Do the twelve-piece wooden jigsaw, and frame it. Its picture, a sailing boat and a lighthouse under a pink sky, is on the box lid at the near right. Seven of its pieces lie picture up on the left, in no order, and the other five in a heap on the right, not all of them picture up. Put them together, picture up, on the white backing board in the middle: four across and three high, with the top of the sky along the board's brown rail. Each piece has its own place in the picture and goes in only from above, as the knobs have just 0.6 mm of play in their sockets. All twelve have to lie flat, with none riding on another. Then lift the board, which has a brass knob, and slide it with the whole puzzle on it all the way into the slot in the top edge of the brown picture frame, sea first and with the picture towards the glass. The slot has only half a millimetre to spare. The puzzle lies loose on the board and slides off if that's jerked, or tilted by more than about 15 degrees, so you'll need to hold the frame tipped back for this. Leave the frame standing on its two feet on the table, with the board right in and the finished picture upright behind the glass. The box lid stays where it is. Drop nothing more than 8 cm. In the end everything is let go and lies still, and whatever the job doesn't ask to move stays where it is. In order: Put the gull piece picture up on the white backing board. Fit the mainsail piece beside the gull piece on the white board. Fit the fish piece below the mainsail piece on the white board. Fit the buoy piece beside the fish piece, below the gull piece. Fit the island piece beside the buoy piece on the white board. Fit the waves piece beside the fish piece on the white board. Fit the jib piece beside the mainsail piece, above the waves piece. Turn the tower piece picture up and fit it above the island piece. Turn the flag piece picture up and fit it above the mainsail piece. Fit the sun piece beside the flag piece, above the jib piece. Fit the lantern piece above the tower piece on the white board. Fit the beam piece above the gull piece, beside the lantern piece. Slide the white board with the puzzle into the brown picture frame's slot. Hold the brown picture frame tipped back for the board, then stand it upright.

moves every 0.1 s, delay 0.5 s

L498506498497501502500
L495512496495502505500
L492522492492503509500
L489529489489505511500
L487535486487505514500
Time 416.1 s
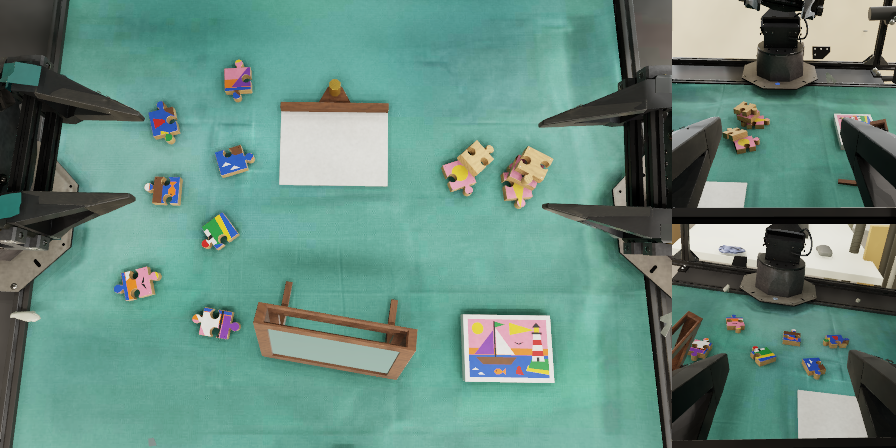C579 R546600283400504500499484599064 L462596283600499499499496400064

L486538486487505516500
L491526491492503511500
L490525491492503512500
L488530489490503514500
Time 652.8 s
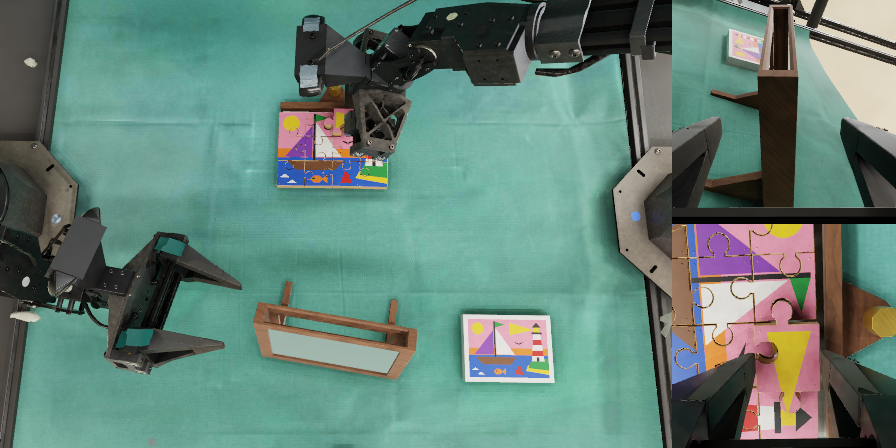C579 R506661318460592501504501600034 L474639252599500483484464408064

hold
hold
R501500500
R502500499
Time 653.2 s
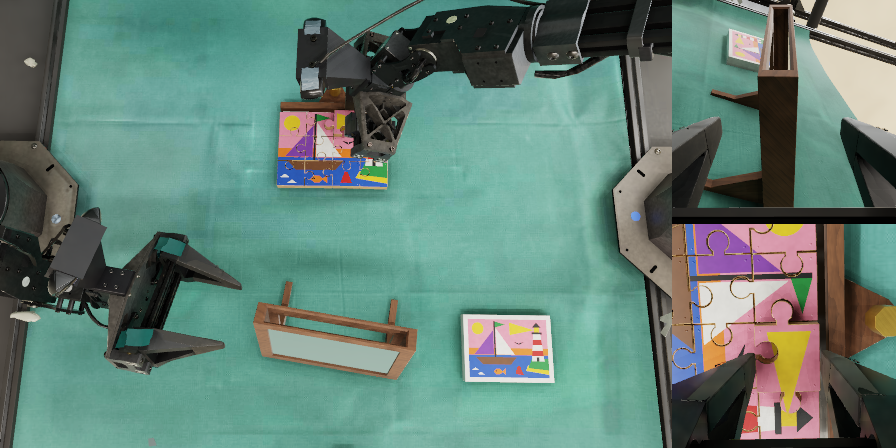C579 R506662318461592501504501600034 L474639252599500483484464408064

hold
hold
R500498501
R500498501
R500498501
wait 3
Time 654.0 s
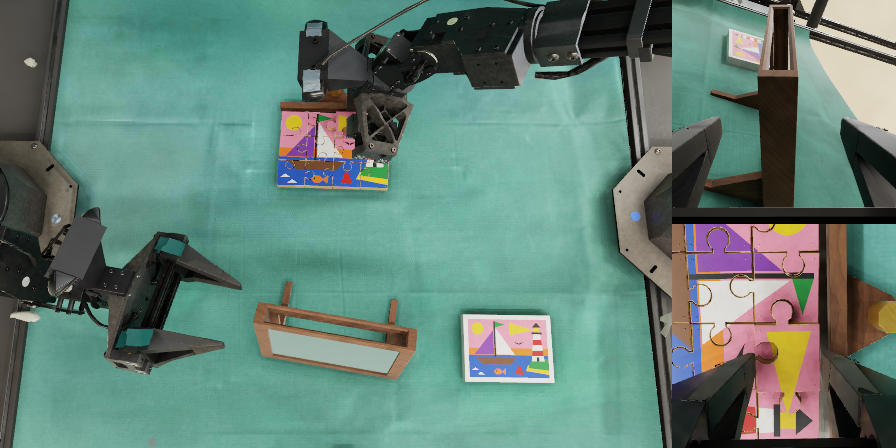C579 R507662318461592501504501600034 L474639252599500483484464408064

hold
hold
R500498501
R500498500
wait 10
R500500500500500500514
R500499501500500500506
R500501500
hold
hold
hold
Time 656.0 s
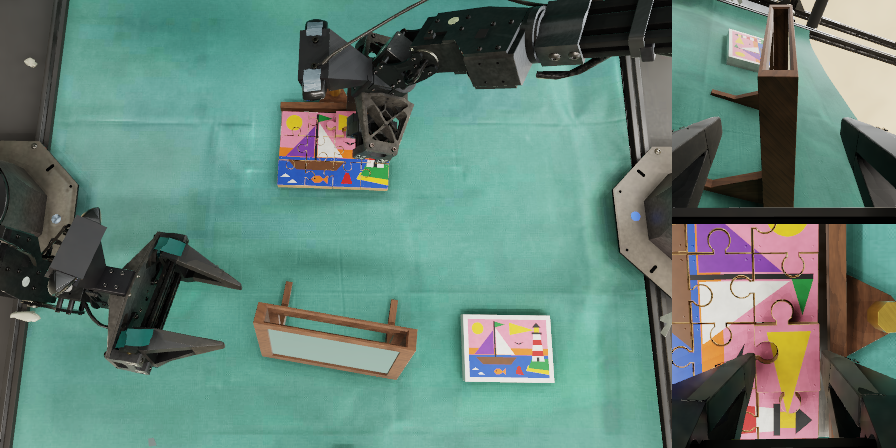C579 R507662318461592501504501600037 L474639252599500483484464408064

hold
hold
hold
hold
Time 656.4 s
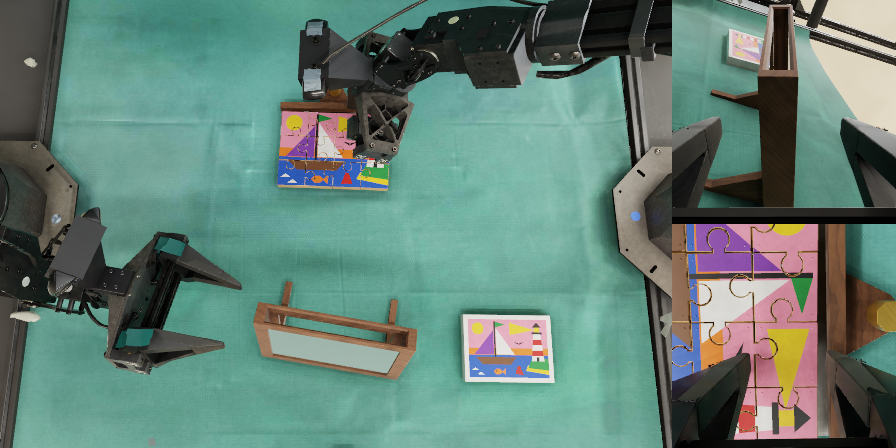C579 R507662318461592501504501600040 L474639252599500483484464408064

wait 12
R499495501501500501500 L514500498
R498490501501500502500 L527500498
R494486511501499500495 L532500498501500500478
R491483520501499498495 L528500498501500500478
R493486521501499497500 L520499496501501499488
R496496521500500495500 L512500497
R496501518500500495500 L506500498
R496502515500500496500 L504500499
R497502513500500497500 L504499499
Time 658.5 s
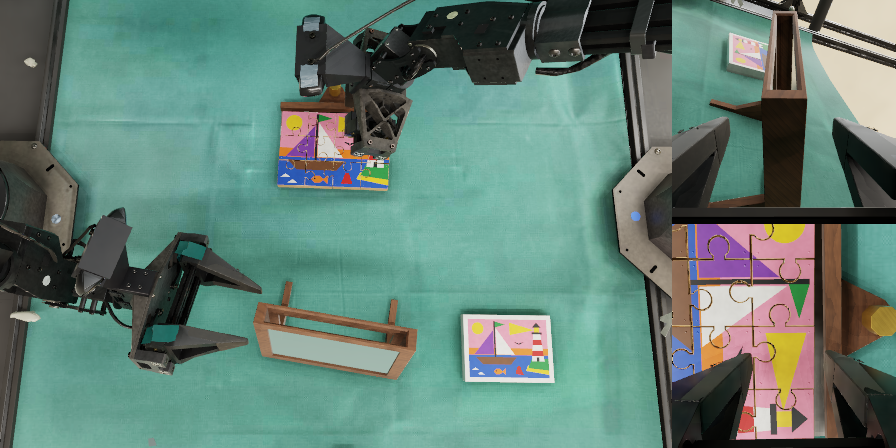C579 R505658320461592501503500600036 L482639252599500483485463408044

R497501512500500497500 L504499499
R498501511 L504498500
R498502511500500497500 L502499499
R498501511
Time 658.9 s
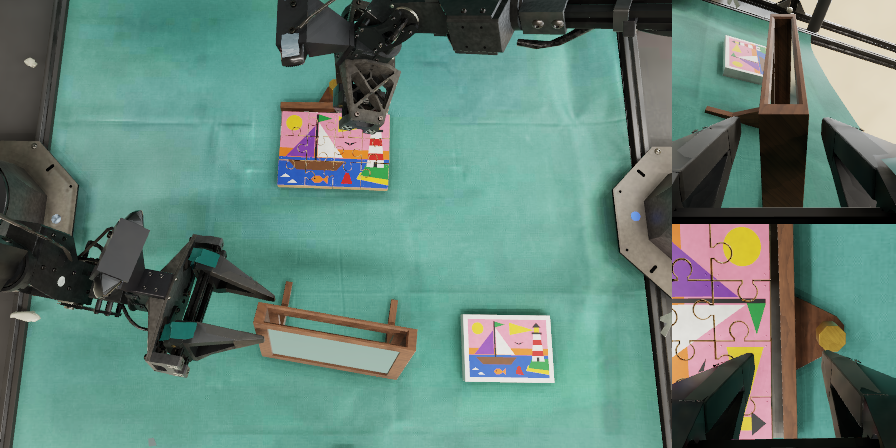C579 R503657326465594501503500600036 L484639251598500483484464408043

R498502509
R499501506
R500501504
R500501503
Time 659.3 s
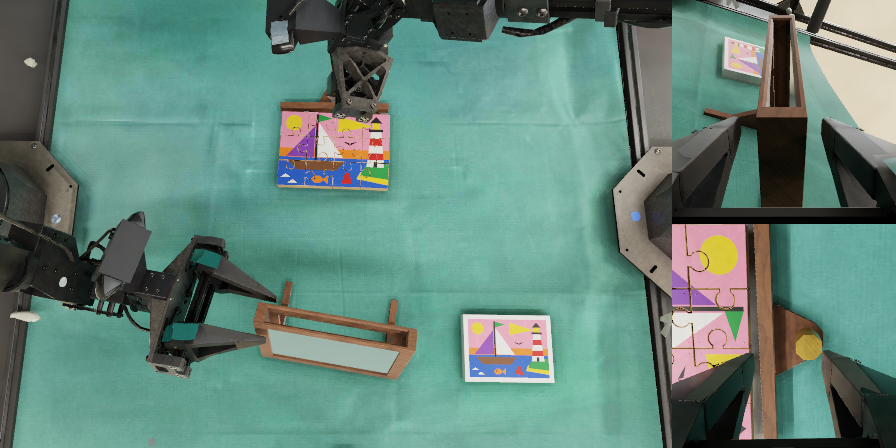C579 R502657329468595501503500600036 L485639251598500483484464408043

R501501502
R500501502
R501502502
hold
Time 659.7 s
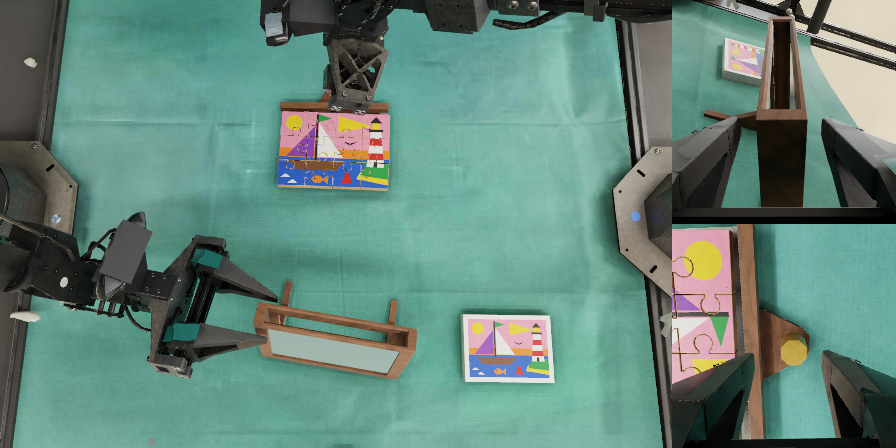C579 R501657331469595501503500600036 L485639251598500483484464408043

hold
hold
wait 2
R500506500500499499492
R500511500500499499492
